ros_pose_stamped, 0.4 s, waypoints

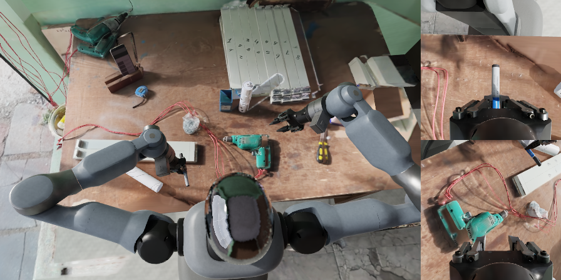R 389 -222 258, 14 50 -85, 50 71 50, 39. L 268 155 106, -10 -27 -96, -13 96 -25, 13. Camera -28 53 1201, 37 -1 -93, -6 -100 -1
right_pose: {position: {x: 0.3892, y: -0.2219, z: 0.2581}, orientation: {x: -0.270, y: -0.925, z: -0.269, w: 0.003}}
right_gripper: {position: 0.0389}
left_pose: {position: {x: 0.2680, y: 0.1555, z: 0.1063}, orientation: {x: 0.058, y: -0.988, z: 0.132, w: 0.060}}
left_gripper: {position: 0.0134}

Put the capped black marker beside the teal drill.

right_pose: {position: {x: 0.3887, y: -0.2224, z: 0.2576}, orientation: {x: -0.270, y: -0.924, z: -0.270, w: 0.004}}
right_gripper: {position: 0.0396}
left_pose: {position: {x: 0.3122, y: 0.1386, z: 0.1058}, orientation: {x: 0.103, y: -0.990, z: 0.087, w: 0.050}}
left_gripper: {position: 0.0000}
